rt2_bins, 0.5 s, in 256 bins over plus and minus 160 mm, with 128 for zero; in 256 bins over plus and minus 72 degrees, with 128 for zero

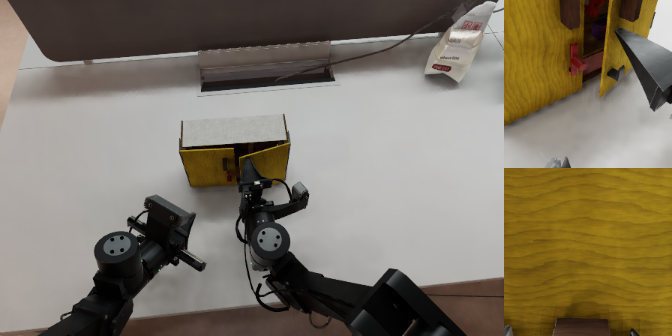R 510 -11 120, 100 10 0, 0 2 -100, 60. L 432 108 93, 75 -56 -36, -59 -81 2, 0. Camera 155 7 756, 50 -3 -87, -8 -100 0

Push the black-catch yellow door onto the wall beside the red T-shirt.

0 149 131 128 128 127 114 81 128 127 129 127 128 129 255
